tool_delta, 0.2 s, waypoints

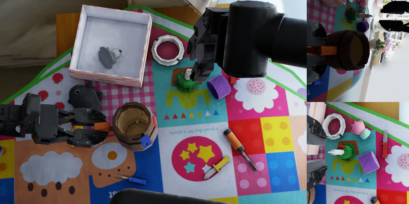R 97 970 324, -18 98 -2, 8 0 -100, 28. L -124 1012 173, 92 39 -1, 6 -16 -98, 16. Camera 1115, 0 97 23, 100 0 0

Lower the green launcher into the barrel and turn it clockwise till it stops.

R500500500500500500499 L485507505502493512484
